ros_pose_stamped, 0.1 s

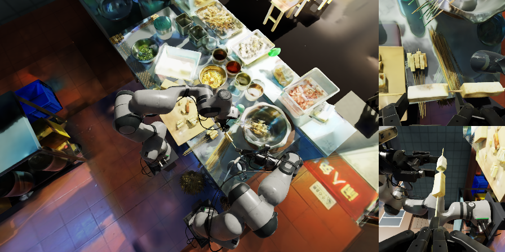R 393 -47 343, -50 86 0, -1 0 -100, 2. L 401 138 348, -1 -18 -98, -7 -98 18, 75. Camera 35 -19 1440, 18 24 -95, 80 -59 0
right_pose: {position: {x: 0.3926, y: -0.0472, z: 0.3427}, orientation: {x: -0.684, y: -0.182, z: 0.187, w: 0.681}}
right_gripper: {position: 0.0022}
left_pose: {position: {x: 0.4014, y: 0.1384, z: 0.3477}, orientation: {x: 0.995, y: -0.037, z: -0.002, w: 0.089}}
left_gripper: {position: 0.0753}

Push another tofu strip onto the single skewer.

right_pose: {position: {x: 0.3924, y: -0.0473, z: 0.3428}, orientation: {x: -0.683, y: -0.182, z: 0.187, w: 0.682}}
right_gripper: {position: 0.0000}
left_pose: {position: {x: 0.4076, y: 0.1247, z: 0.3487}, orientation: {x: 0.996, y: -0.037, z: -0.003, w: 0.086}}
left_gripper: {position: 0.0756}
